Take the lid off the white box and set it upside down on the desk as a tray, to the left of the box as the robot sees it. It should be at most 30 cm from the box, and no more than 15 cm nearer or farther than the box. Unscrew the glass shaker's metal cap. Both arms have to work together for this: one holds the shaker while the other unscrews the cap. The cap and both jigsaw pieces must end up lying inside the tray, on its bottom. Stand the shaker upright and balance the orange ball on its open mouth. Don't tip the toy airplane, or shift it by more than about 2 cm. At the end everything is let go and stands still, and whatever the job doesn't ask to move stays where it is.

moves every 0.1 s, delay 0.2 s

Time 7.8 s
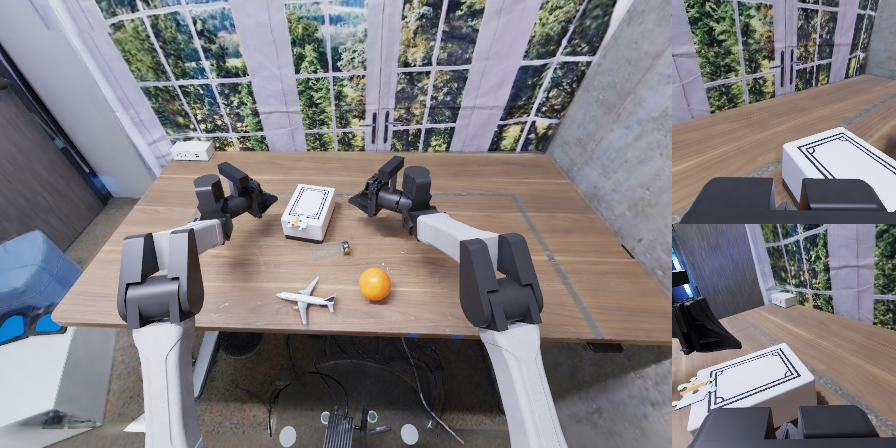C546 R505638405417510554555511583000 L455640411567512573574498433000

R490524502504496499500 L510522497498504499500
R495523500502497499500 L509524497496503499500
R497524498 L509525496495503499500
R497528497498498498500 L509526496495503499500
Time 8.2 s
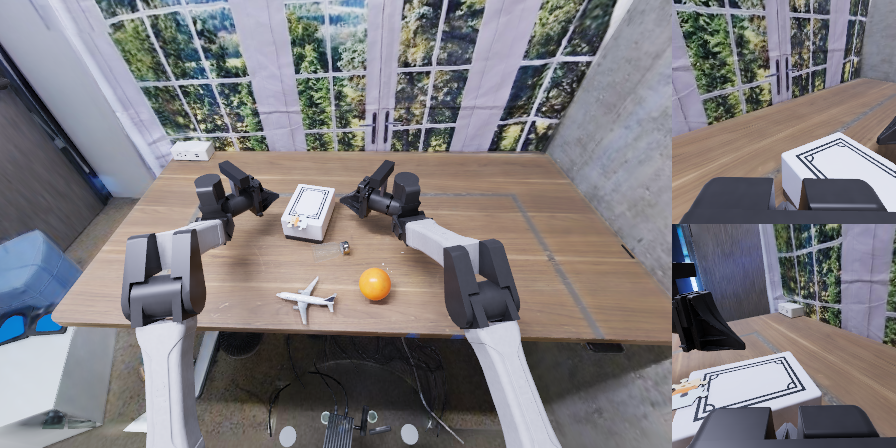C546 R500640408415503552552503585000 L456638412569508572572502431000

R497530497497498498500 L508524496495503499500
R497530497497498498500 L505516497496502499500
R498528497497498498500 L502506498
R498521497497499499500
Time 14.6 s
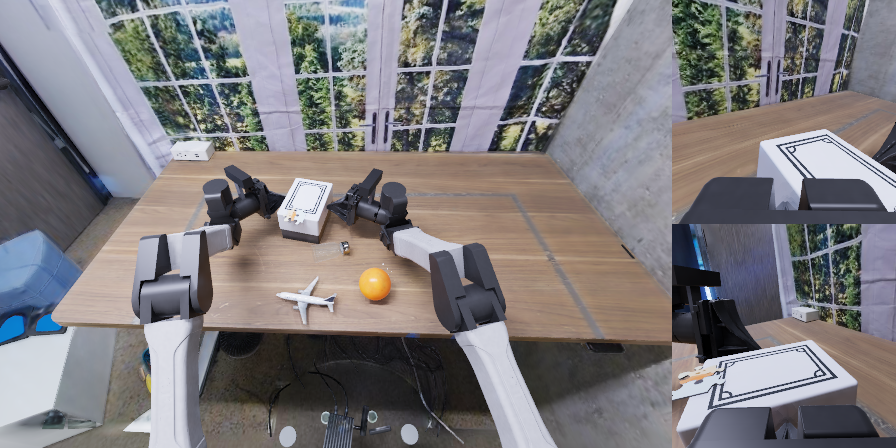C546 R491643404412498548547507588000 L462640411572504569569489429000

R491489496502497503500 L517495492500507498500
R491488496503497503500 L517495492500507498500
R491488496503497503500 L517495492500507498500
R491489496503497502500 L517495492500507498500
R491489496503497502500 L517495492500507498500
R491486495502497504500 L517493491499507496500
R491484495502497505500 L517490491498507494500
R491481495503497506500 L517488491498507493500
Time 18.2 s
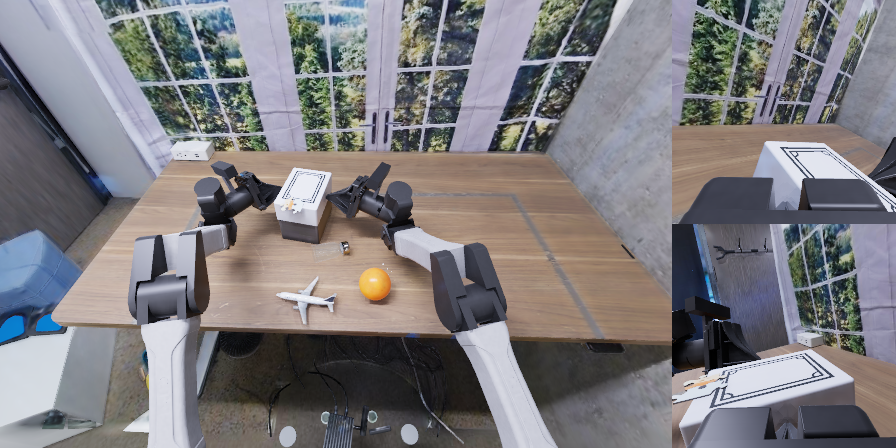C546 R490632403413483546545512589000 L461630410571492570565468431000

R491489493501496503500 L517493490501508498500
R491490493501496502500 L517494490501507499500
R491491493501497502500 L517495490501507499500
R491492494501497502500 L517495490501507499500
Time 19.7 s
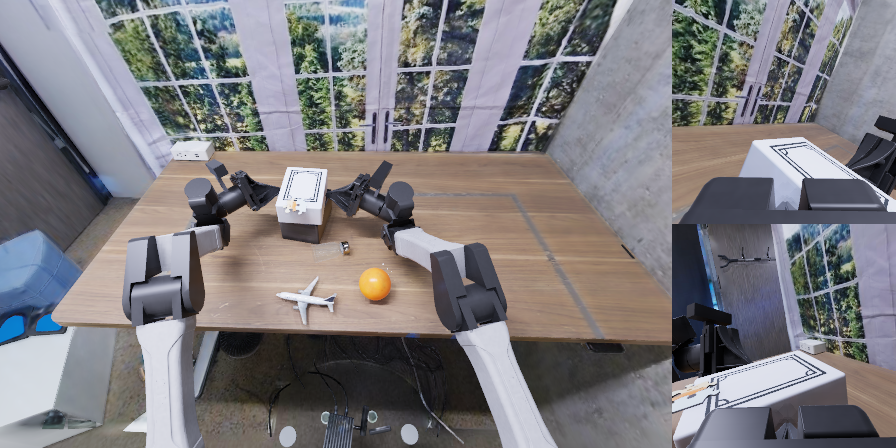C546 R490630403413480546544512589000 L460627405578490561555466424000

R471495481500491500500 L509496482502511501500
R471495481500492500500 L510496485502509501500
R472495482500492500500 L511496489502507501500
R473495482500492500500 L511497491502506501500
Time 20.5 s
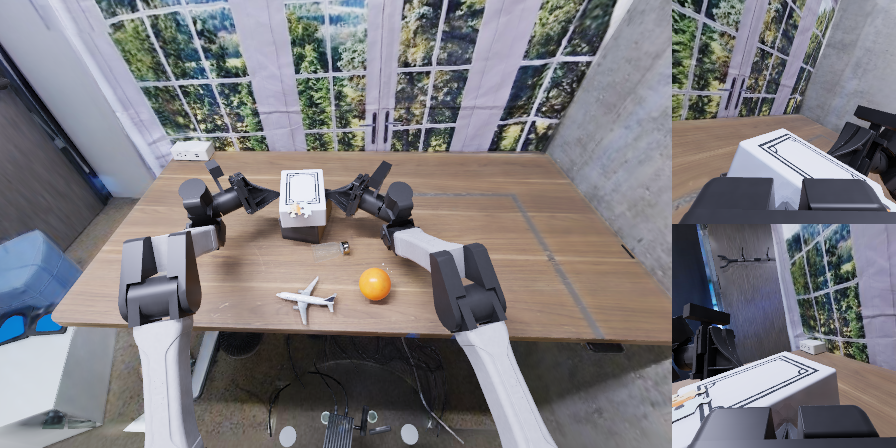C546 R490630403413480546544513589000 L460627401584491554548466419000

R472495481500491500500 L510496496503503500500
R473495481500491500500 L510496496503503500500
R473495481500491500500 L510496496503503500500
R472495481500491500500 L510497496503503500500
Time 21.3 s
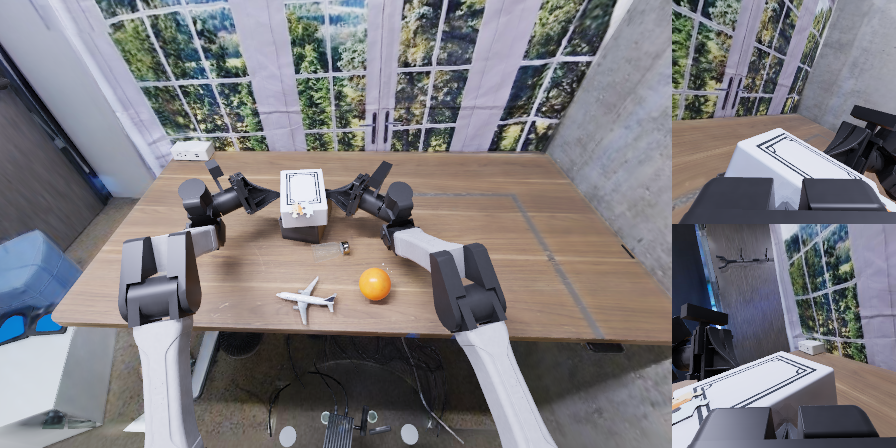C546 R490630403414480547545513588000 L460627400585490553547466419000

R471496481500491500500 L508497498503502500500
R469496481500491500500 L507497498
R468496481500492500500 L506497498502501500500
R467496481500492500500 L505497499
R467502482500492498500 L505503500501501502500
R468507482499492496500 L505507500500501502500
R468511483498492494500 L506510501499500503500
R469512482498491495500 L507510501
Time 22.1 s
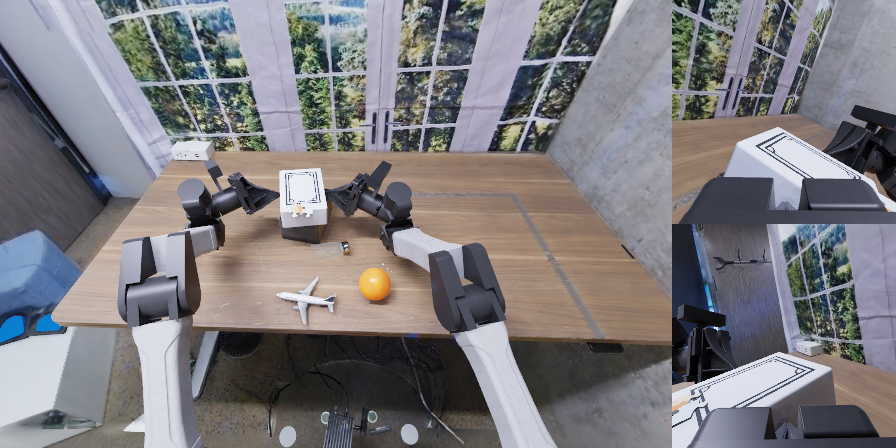C546 R490630403415480548546512588000 L460627400584491553547466419000

R469512482498491494500 L507510501500501503500
R469511481499491494500 L507510501501501504500
R470510481498491495500 L507510501501501504500
R470510481499491495500 L507510501501501504500
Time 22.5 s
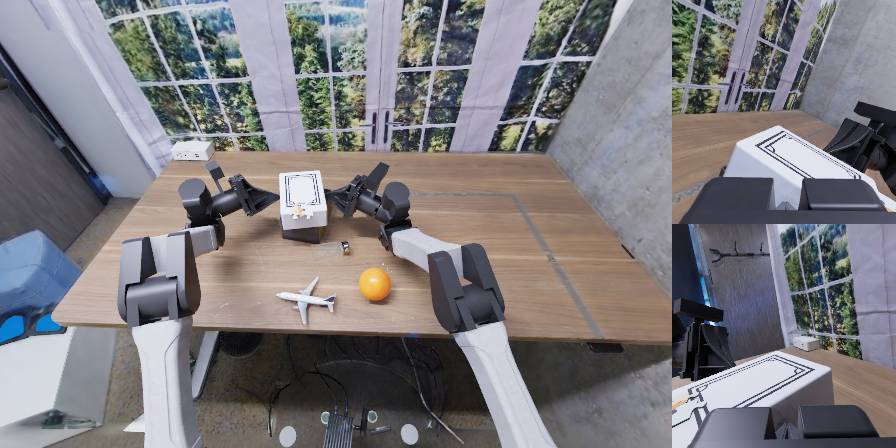C546 R489632404414483549548511587000 L459630400584493553548465419000

R470511481498490494500 L508510501501501504500
R470511480498490494500 L508508501501501503500
R470511480497490495500 L508507500
R470511479495490496500 L508507500
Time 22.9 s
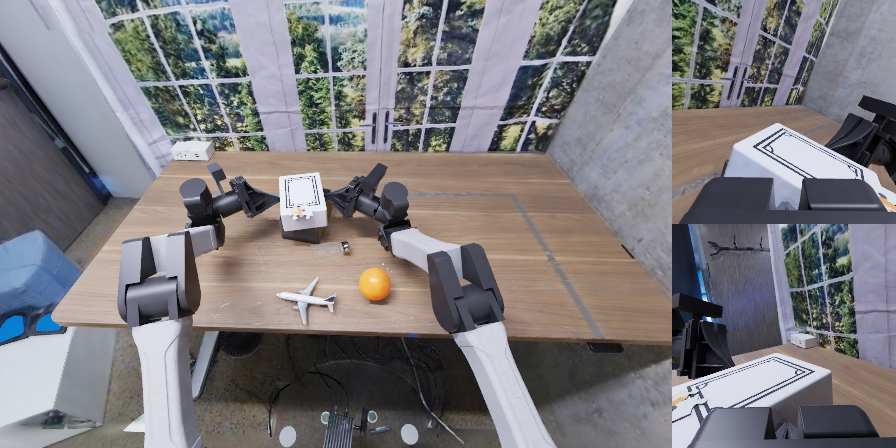C546 R489633404415484549549507587000 L459632401585496553549466419000

R470511479494490496500 L508507500
R470511479494489497500 L508507500
R470511479494489497500 L508507500
R470511479494489497500 L508507500
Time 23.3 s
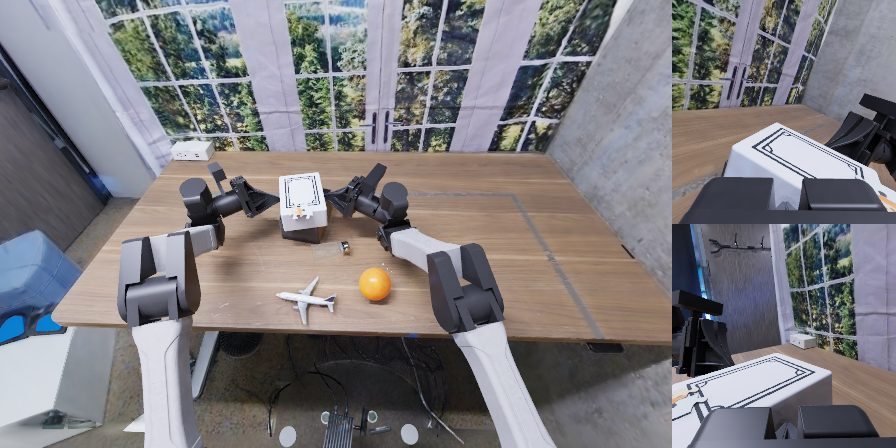C546 R489633405414484549549505587000 L459632401585496553549467419000

R470511479494489497500 L508506500
R470511479494489497500 L508507500
R490503494498497498500 L493505505502495502500
R510495508503504500500 L478503510503491502500
R521495514499507502500 L467500515501486499500
R530495519495509505500 L456497519498481496500
R534475510485509512500 L459497515489475488500
R535454500477509520500 L465496510480470480500
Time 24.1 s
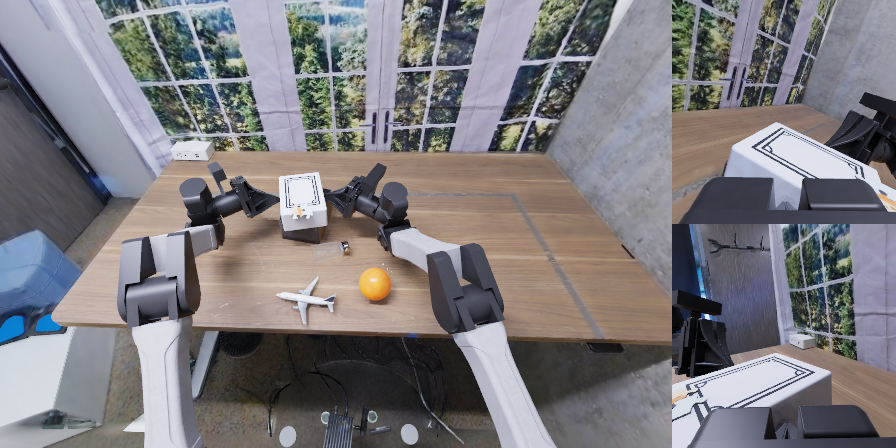C546 R489633405415484550550505586000 L459632401585496553549468419000

R527440478468507528500 L466497502472463471514
R521426464465506534500 L467493498470459466505
R509434452462505539514 L464489496472455463523
R499450448460505541513 L462487496474453461515
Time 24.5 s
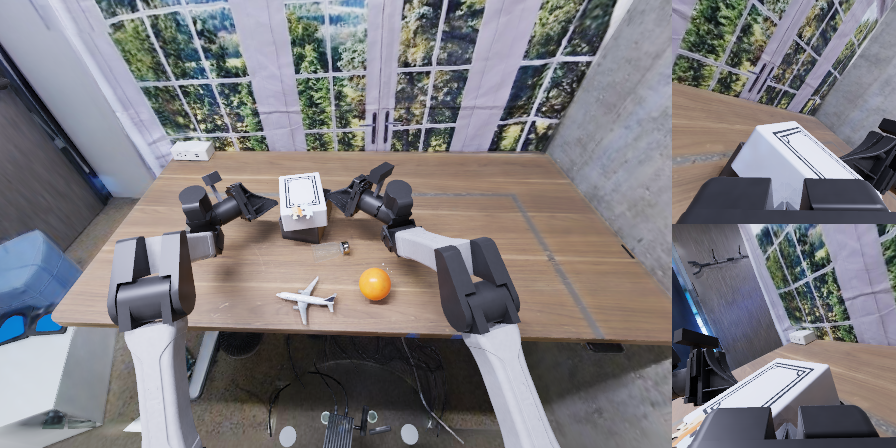C546 R491627399419487558551536579000 L457634399573498569554441441005

R486481446454505542526 L466488492478454461540
R478505446449505542511 L468492489480455461522
R476523460448509537518 L475495488484460464533
R479529475450513532509 L479497488487464467517
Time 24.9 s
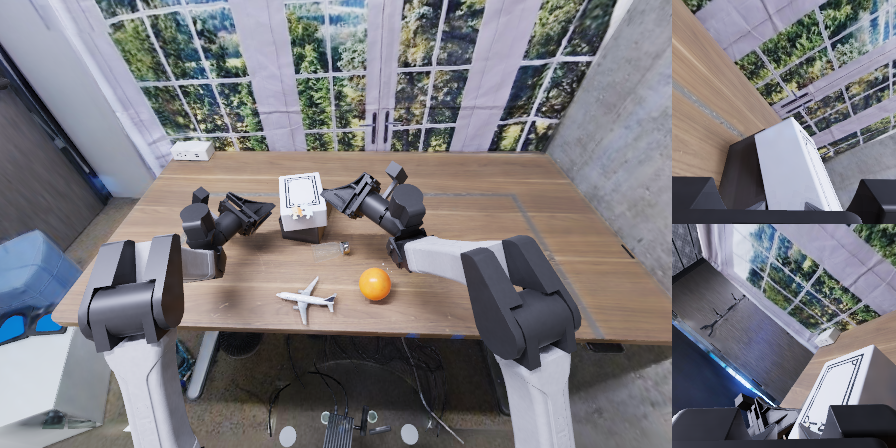C546 R488612379427485566532578553024 L455633392545505589541410484043

R486521499461516524506 L485497491491471473515
R491517514469517518500 L489498492493476478500
R500511523478515512500 L486497496497481485500
R506509527485513507500 L483497498499484490500
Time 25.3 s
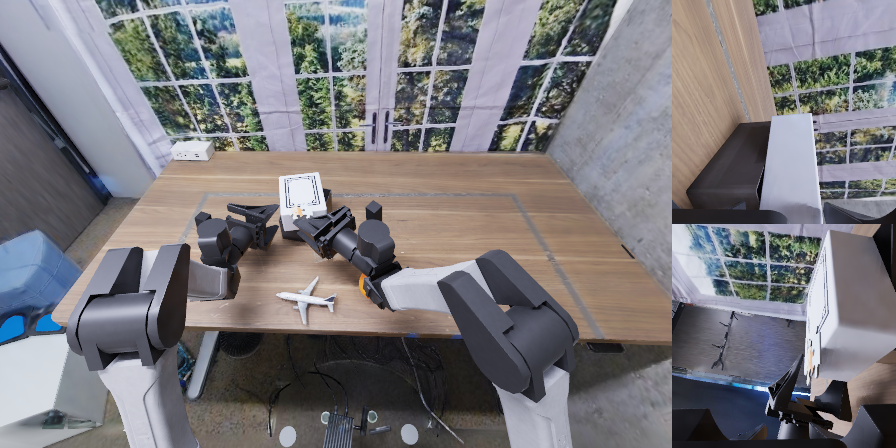C546 R474621364432499573510599512038 L459634387527512596514401508072

R511508527490510504500 L476498501501485495500
R512512523492508501500 L473498502502486498500
R512517520492506499500 L473498502502487499500
R512519518493506499500 L474498501502488500500
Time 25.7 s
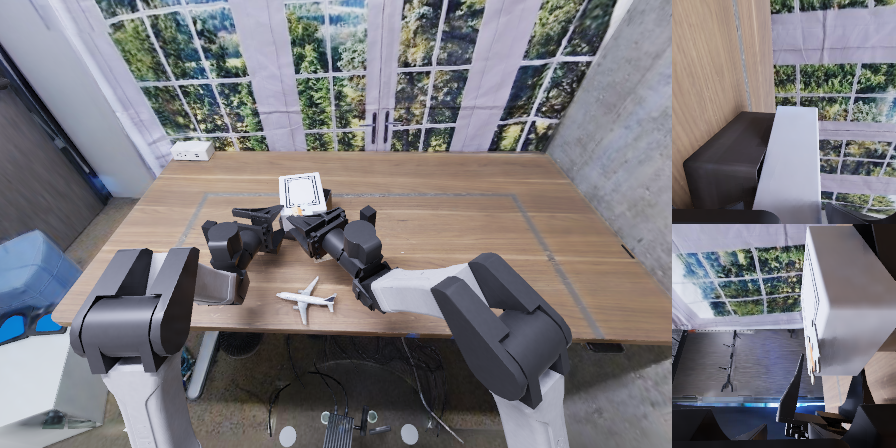C546 R471619366437500578502600501038 L463634385523513596503401513074

R512517518494505499500 L475499501502489501500
R511516517494505499500 L475499501502489501500
R509516515495504499500 L477499502502490501500
R509517512495503498500 L483498502502493501500
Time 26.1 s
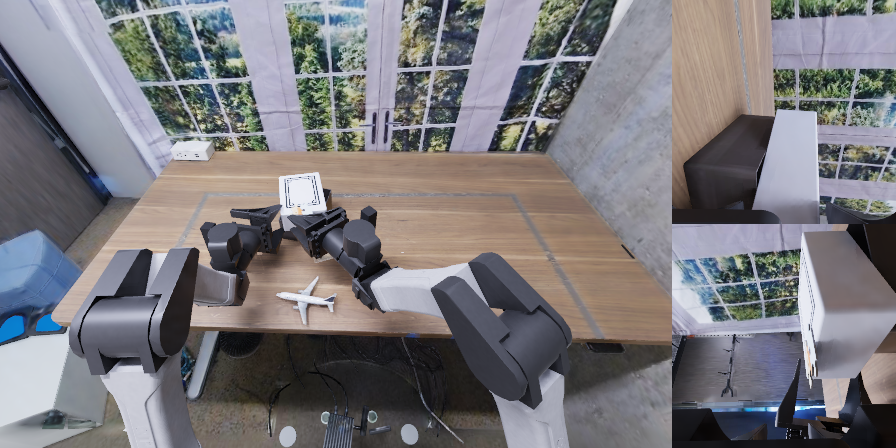C546 R471619367439502579501600499038 L462634385520513597502401513074

R508515508496502498500 L486498502501495501500
R504509504 L490498502501497500500
L494500501
R498497499
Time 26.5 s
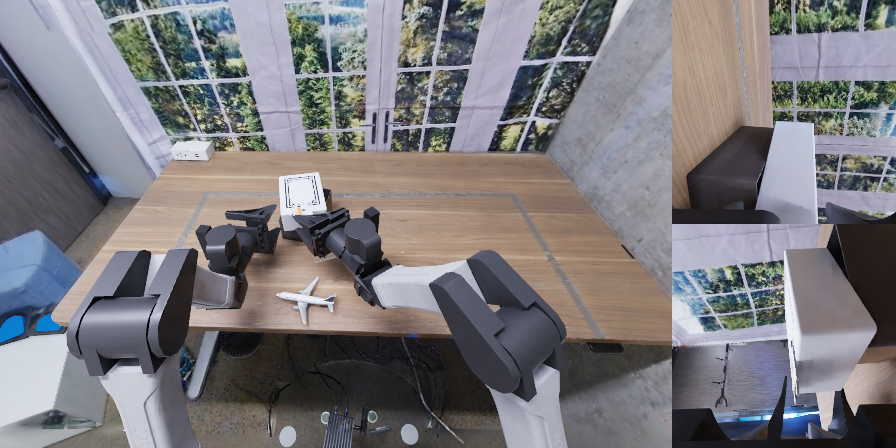C546 R474624370441507581503600494038 L458633385514511598502401511074

R498496498 L501502499
R498497498 L502503499
R498497499 L502503499
R498497498 L502503499
R498497498 L502503499
R498497499 L501502500
R498497499 L501502500
R499498499 L501502500
R499498499 L501502500
R499498499 L501502500
R499498499 L501502500
L501502500
hold
R500499503 L499502500
R499500506502501501500 L497502500
R498501512 L493501500
R497504514 L490501500
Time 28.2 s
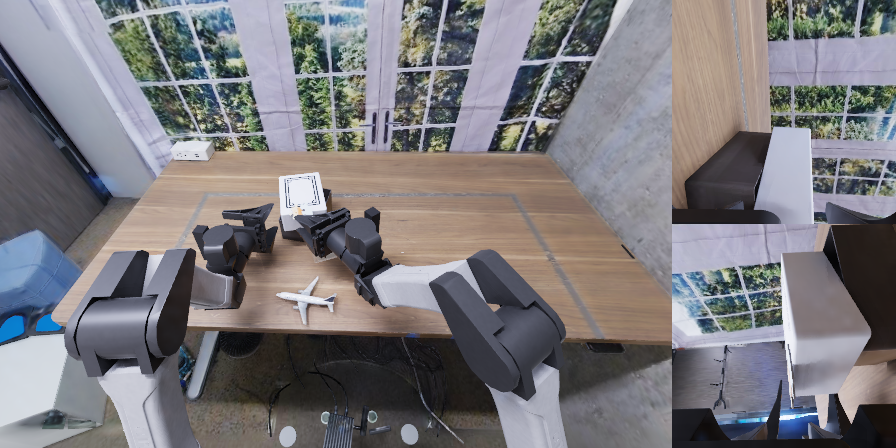C546 R474624371442507581503600494038 L457633386513511599502401511074

R497505514501501500500 L489501500
R500505510 L493501500
R501505509 L497500500
R502506510500501500500 L500500500
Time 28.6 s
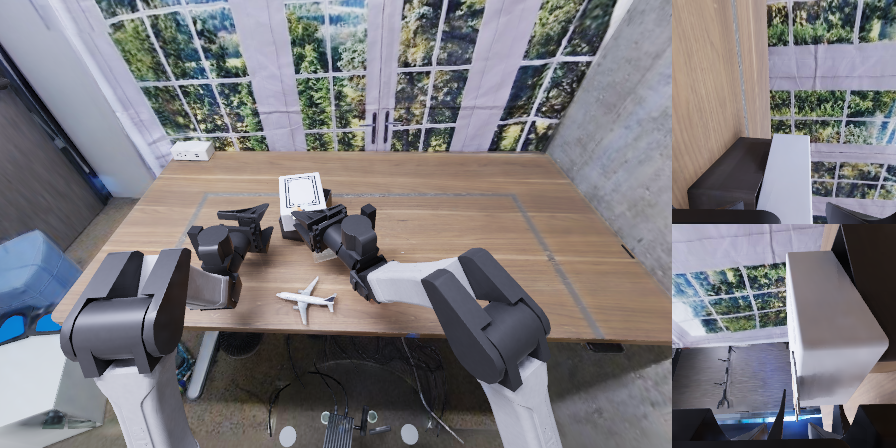C546 R472624374442504581501600496038 L453633386512511599501401511074

R502506511 L499500500
R503507512500501500500 L497500500
R504507511 L497500500
R504506511500502500500
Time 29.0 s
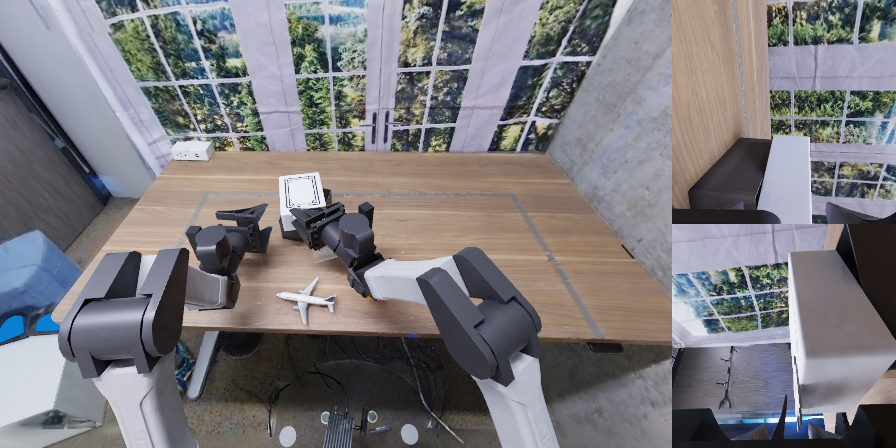C546 R471624376442503581501600497038 L453633385512511599501401511074

R505505508
R505505506
R505504505
R505504505
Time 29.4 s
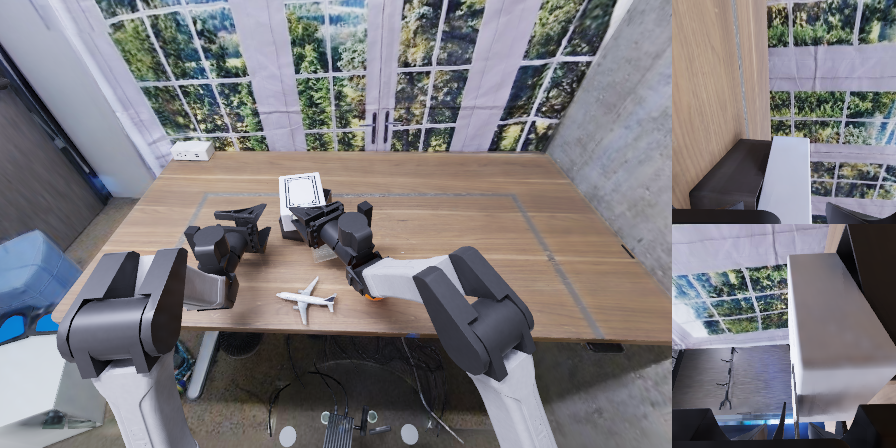C546 R470624378442502581500600498038 L452633385513511599501401511074

R505504505
R504504504
R503503503 L500498502
R501502501 L500498502
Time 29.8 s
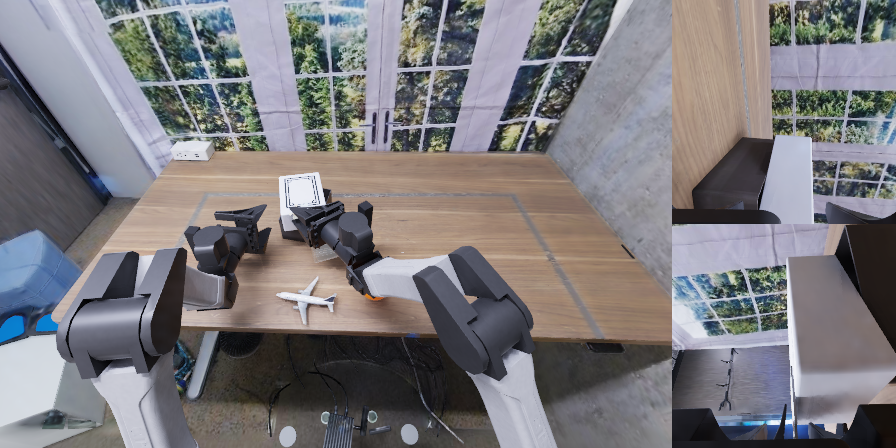C546 R471625379442502582501600498038 L452633385513512598501401512074

L500497502
L500497502
L500497502
L500497502
L500497501
L500498501
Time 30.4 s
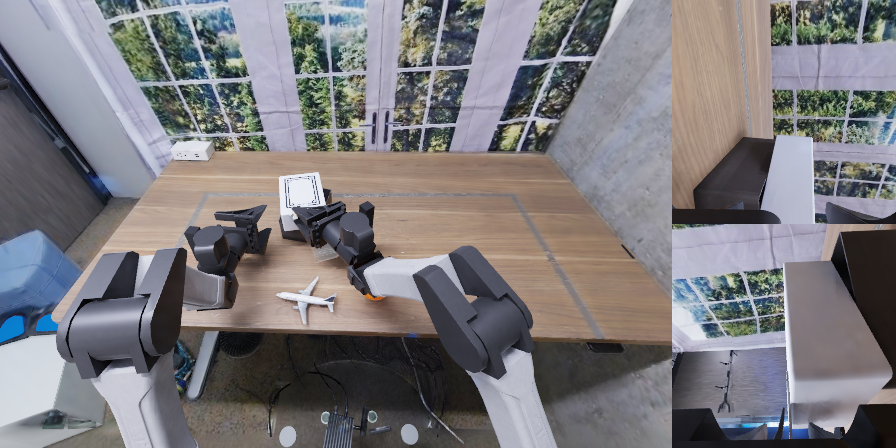C546 R472625379443503582501600497038 L452633385513512598501401512074

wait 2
R500500500500500500495
R500500500500500500495
R500500500501500500492
R500500500500500500492
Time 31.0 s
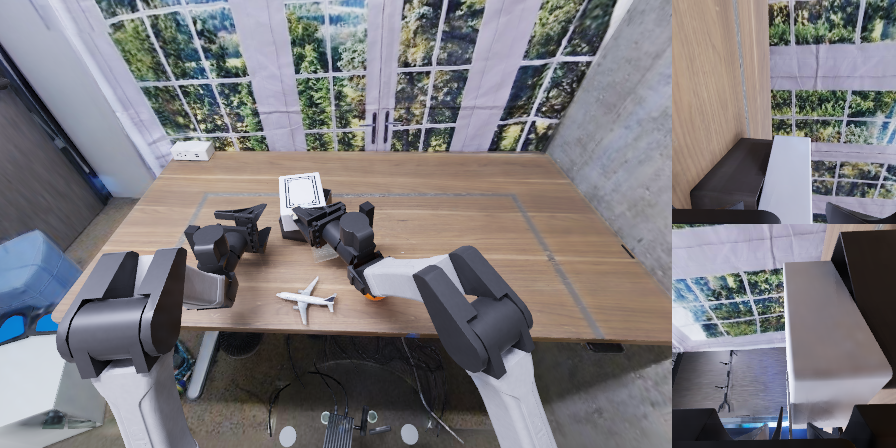C546 R472625379443503582501600497032 L452633386513511598501401511074

R500500500500500500495
R500499500501500500492
R500499500501500500492
R500499500500500500492
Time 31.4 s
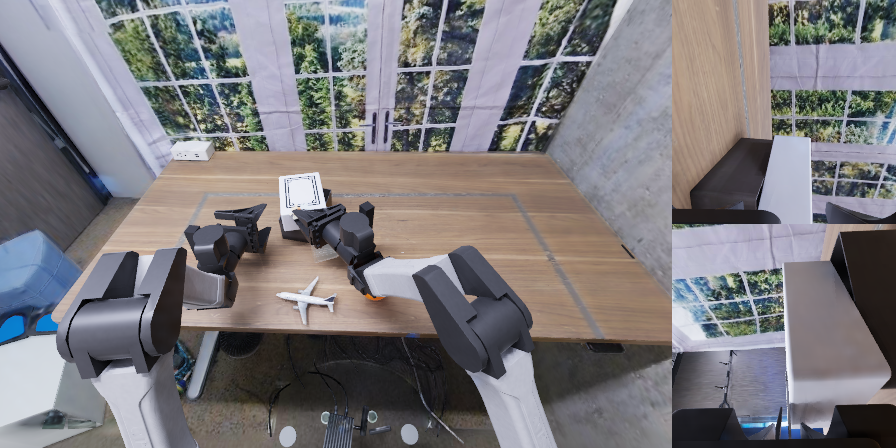C546 R472625379443503582501600497021 L452633386513511598501401511074

R500499500500500500495
R500499500500500500494
hold
R500500499500500500496
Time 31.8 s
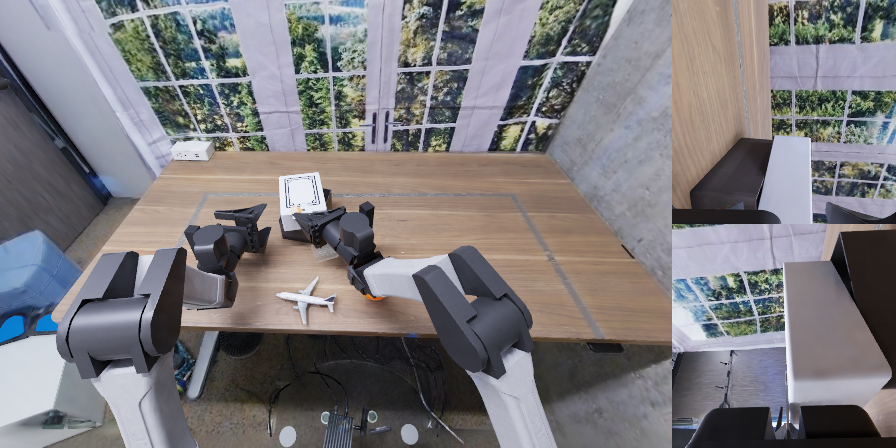C546 R472625379443502582501600497001 L452633386513511598501401511074

R500499500500500500495
hold
hold
hold
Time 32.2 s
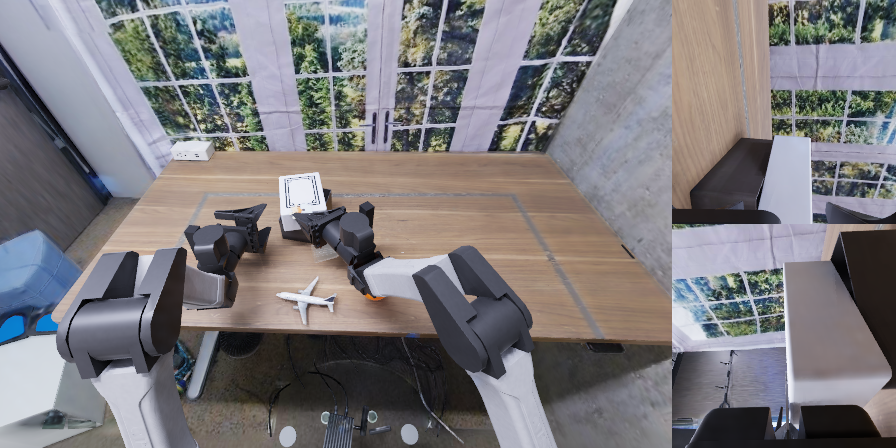C546 R472625379443502582501600497000 L452633386513511598501401511074

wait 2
R500500500500500500506
hold
R500496499
R500492499501500501500
R500484498503499501500
R499476496504498501500
R514475491502500500500
R528474488500501499500
R541473483499502498500
R548473481498503498500 L503500500
R548478479497503497500 L505500500
R544485476496501496500 L508500499
R528492479496499496500 L506500499500501500500
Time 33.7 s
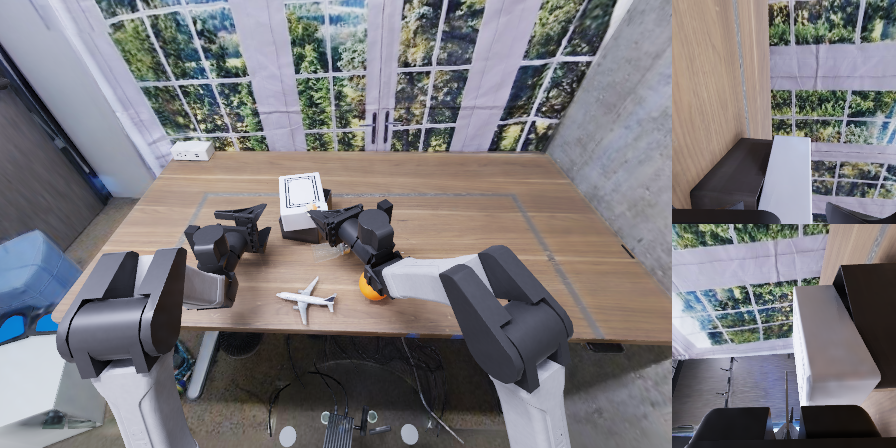C546 R484620376447504584501600496000 L452633386513511598501401511074

R528495479495500496500 L511500499500502500500
R532496477495500496500 L517500498500503500500
R540496473494501496500 L522500497500504500500
R532494480496501497500 L519500498500504500500
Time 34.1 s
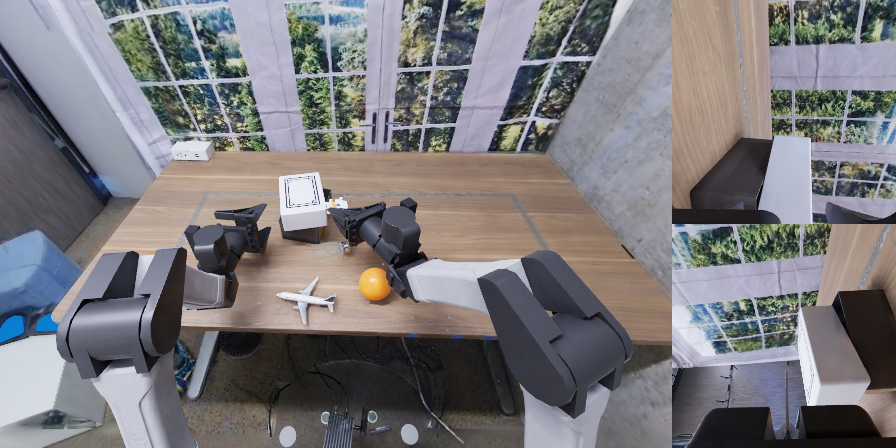C546 R494617373449507586502600493000 L453633386514511598501401511074

R532491481497502497500 L518500497500503500500
R532492479497502497500 L518500497500503500500
R536495475496502497500 L521500497500504500500
R531495479497501497500 L518500497500503500500
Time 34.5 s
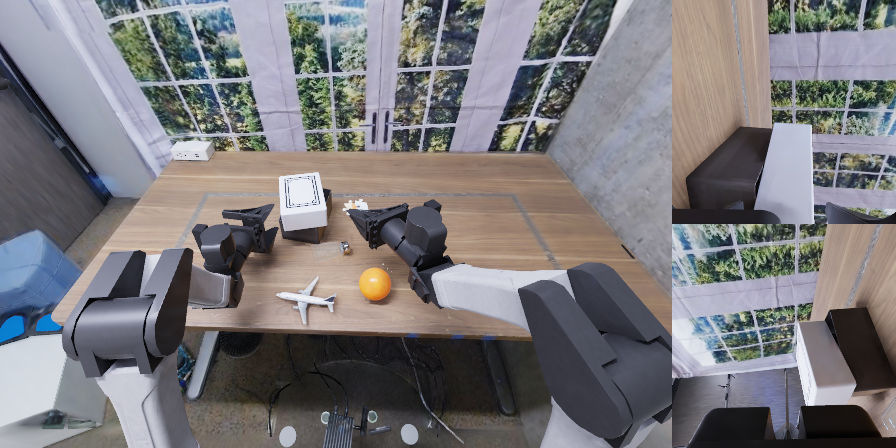C546 R506614369453510588503600491000 L457633385517511598501401511074

R527495481498501498500 L516500497500503500500
R522498481498501498500 L513500497
R519501480497501497500 L512500498500502500500
R518501482497501498500 L512500497
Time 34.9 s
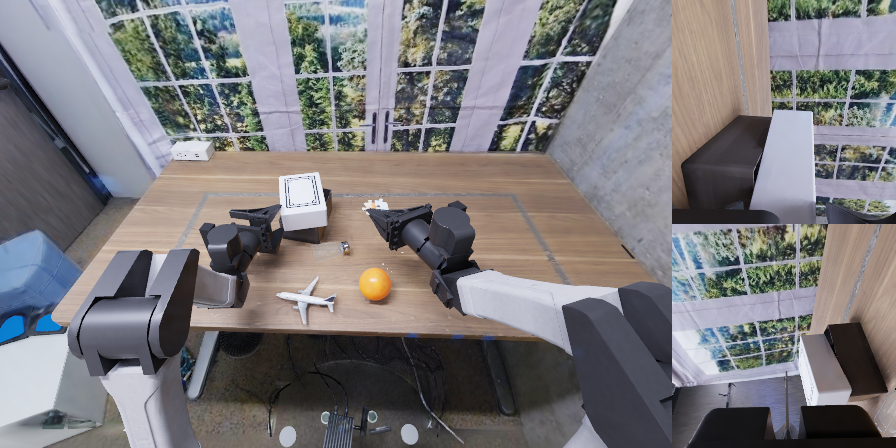C546 R516611367457510590503599490000 L462633385520511597502401511074

R515500484498500498500 L511500498500502500500
R513501484498500498500 L510500498
R509503486497499498500 L508500498
R507503485497499498500 L508500498
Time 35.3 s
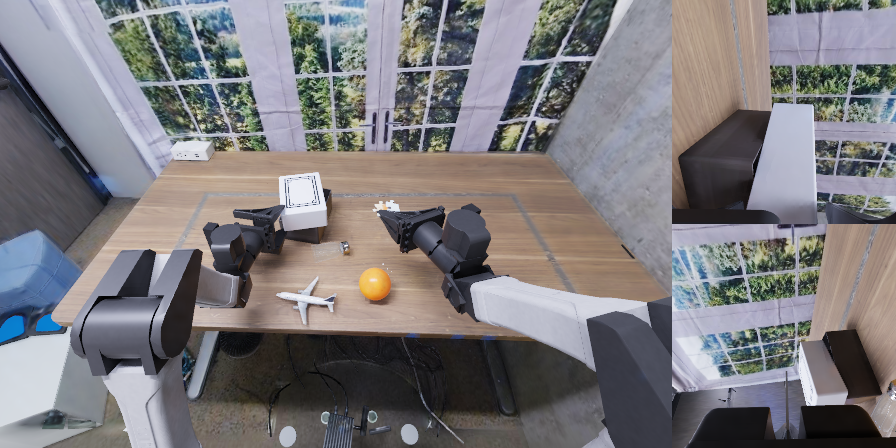C546 R522610365460511591503599489000 L464633384522511597502401511074

R508502485498499498500 L508500498
R509502485 L509500498500502500500
R511501485498500498500 L509500498
R508501486 L508500498
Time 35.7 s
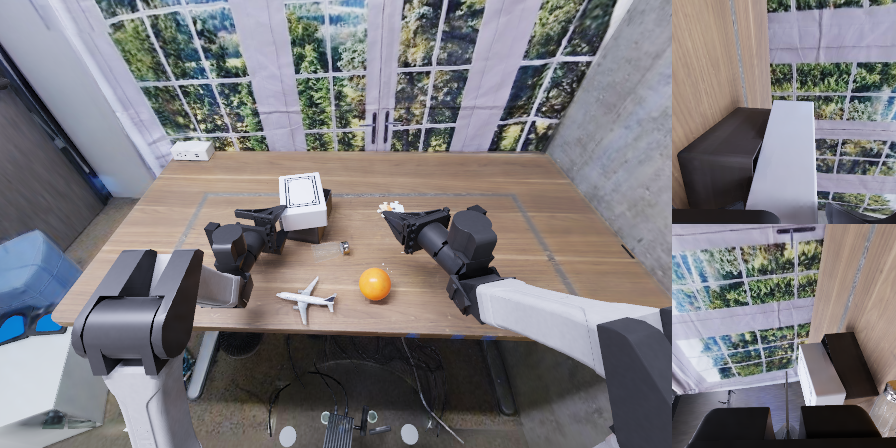C546 R524610364461511591502599489000 L465633384523511597502401511074

R504502487 L507500498
R502503488498498498500 L507500498
R501505488498498498500 L506500498
R501505488498498498500 L506500498
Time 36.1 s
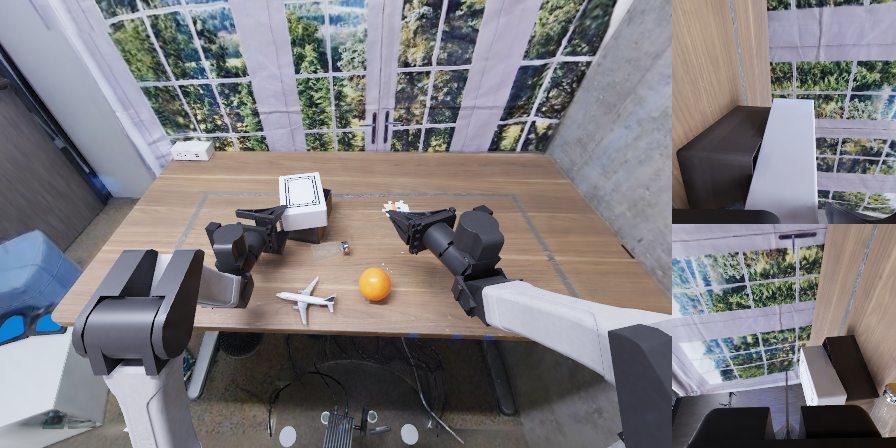C546 R526609363462511592502599489000 L466633384523511597502401511074

R502505489498499498500 L505500499
R502503491 L504500499
R501501494
R500501497
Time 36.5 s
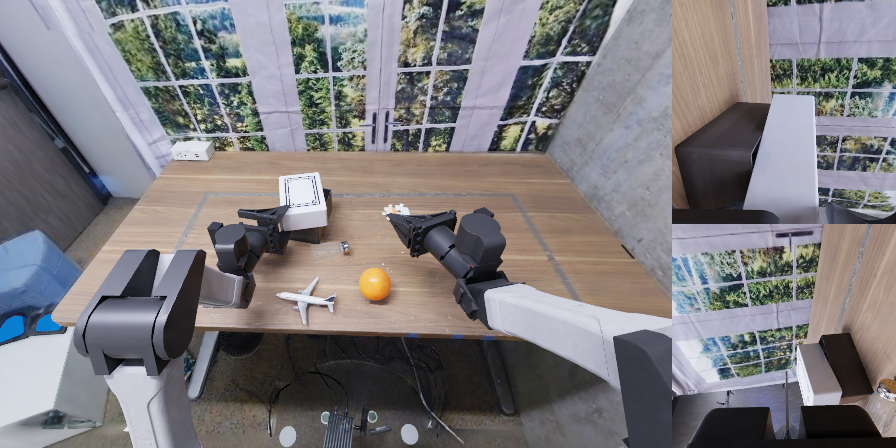C546 R526610361461512591503599488000 L467633384524511596502401511074

hold
hold
hold
hold
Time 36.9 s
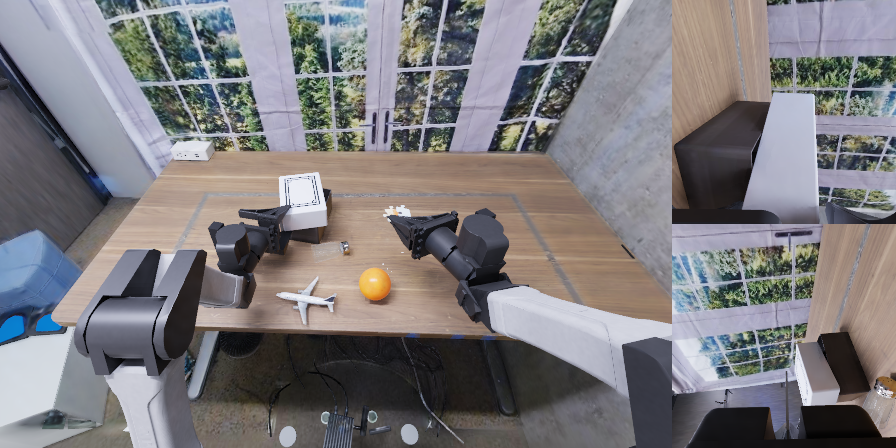C546 R526610360461513591504599488000 L467633384524511596502401511074

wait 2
R500500500500500500490 L499499500500499500492
L499499500500499500492
L499492500503500500483
L500485500506500500485
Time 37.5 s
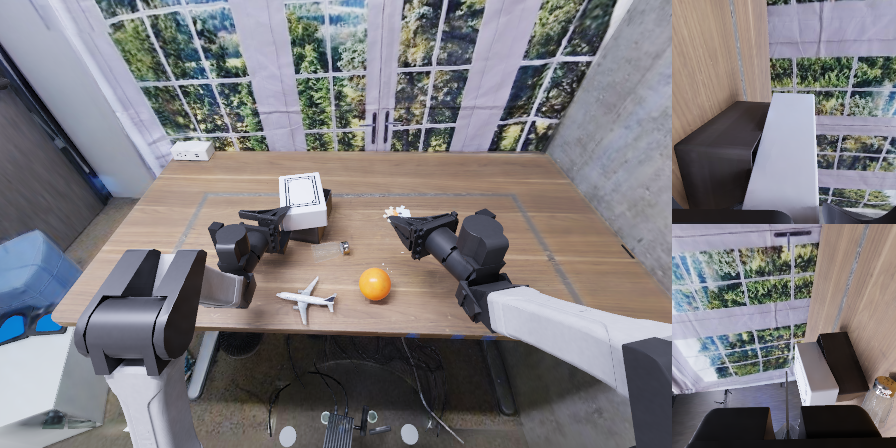C546 R526610360461513591504599487000 L467633384524511596502401511066

L500473500511500500490
L500460499515500500492
L502452497522502507492
L504449494526503515492
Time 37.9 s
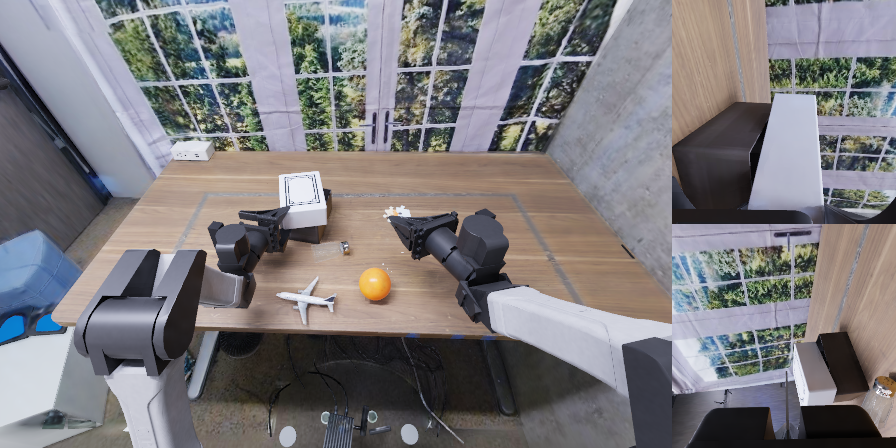C546 R526610360461513591504599487000 L467632384524510597502400510059

L508458482531505531490
L511468471533507544490
L514479462535508555490
L515488459536508561490
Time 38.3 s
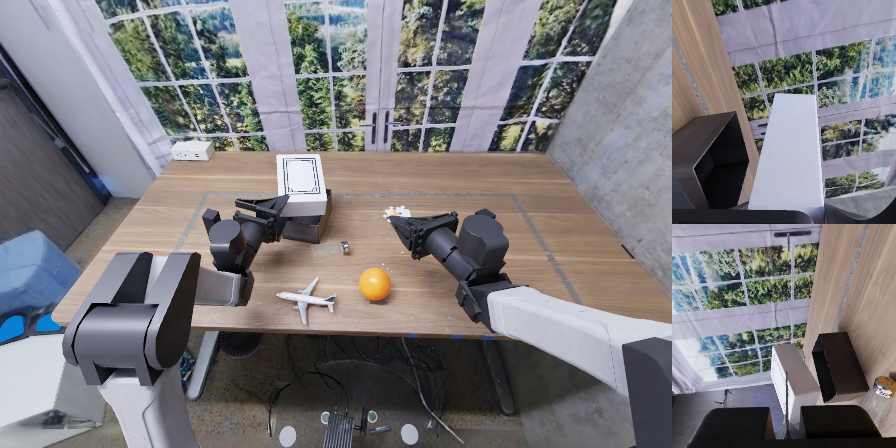C546 R526610360461513591504599487000 L467621383525494597520403489059

L515493461538507563490
L515496463540507564490
L514497467542507564490
L513496469544507564490
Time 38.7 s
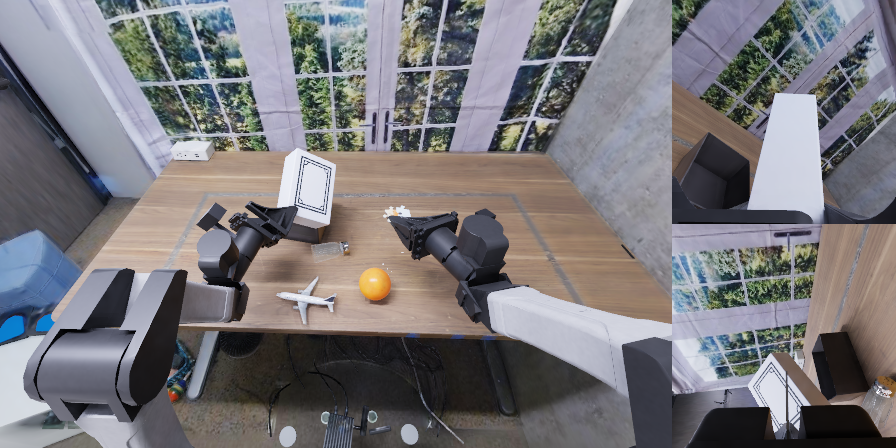C546 R526610360461513591504599487000 L471617372538485591566436462058

L512496470546506563490
L513495470548507562490
L514495470550507560490
L514495470551507558490
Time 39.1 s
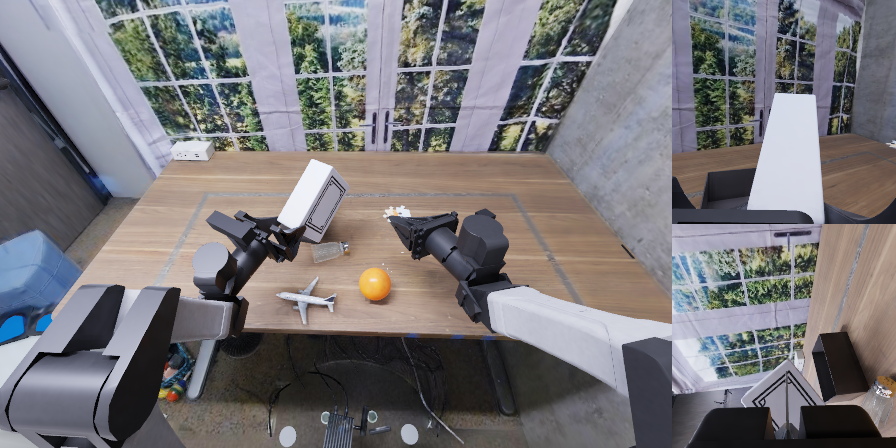C546 R526610360461513591504599487000 L475617363555482582583502445058

R503512500494502500500 L515495468552508555490
R506524500488504499500 L515495467553509553490
R509533499477508496500 L515494466550509546490
R511536498468512492500 L515495465547509541490
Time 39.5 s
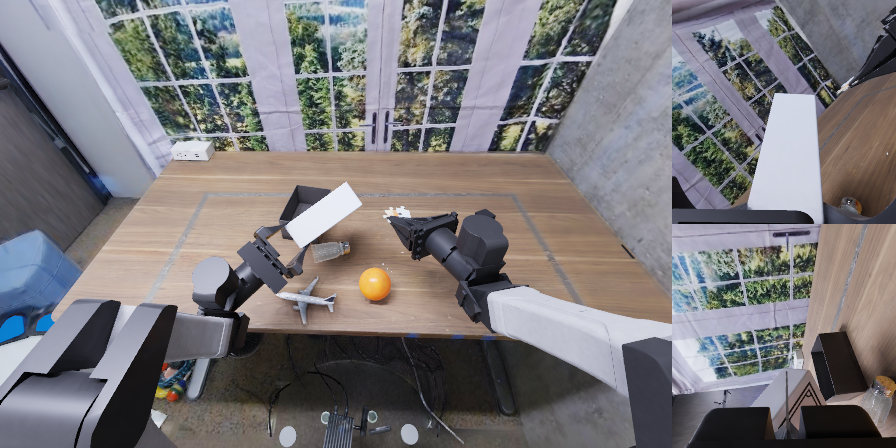C546 R526611360461515591505599486000 L478617355570485570559566454058

R493502495467511486500 L514496467539509532490
R475463493471508482500 L513496471533508526490
R455449483474504483500 L510497477524507518490
R450459471473504485500 L508499482517505513490
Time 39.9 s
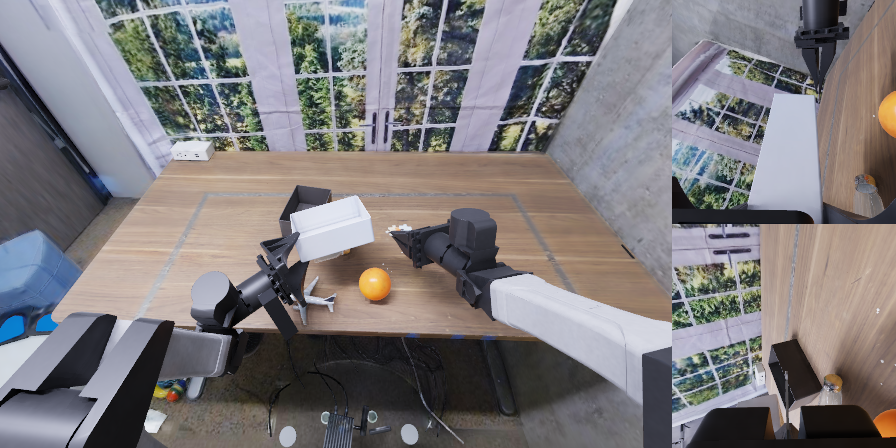C546 R527619360471544585512590457000 L482617346580490560525595483058

R459493468468510488500 L505500487511504508490
R466522473464516490500 L504502490506504505490
R479542483467519492500 L504504492503504503490
R490543487473519494500 L503504492502503502490
